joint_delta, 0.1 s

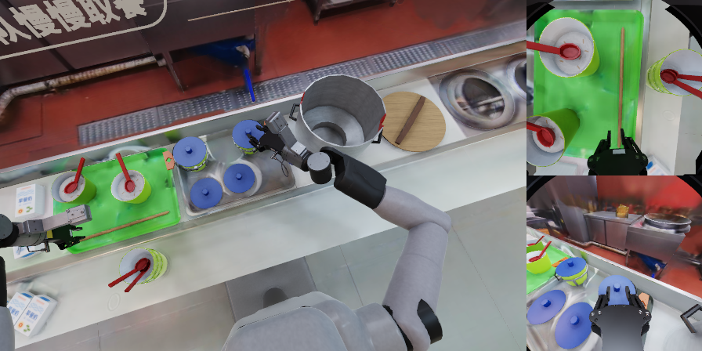R joints 48 52 -52 -107 73 30 -18, 578 -98 133, 80 46 -37, 50 -87 0, 35. L joints -121 63 141 -59 -28 -11 -74, 456 525 50, 10 -9 -99, -99 -6 -9, 22. Camera 187 4 845, 32 -11 -94, -31 -95 0

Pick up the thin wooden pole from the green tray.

R500500500500500500500501 L478473558538516448489501
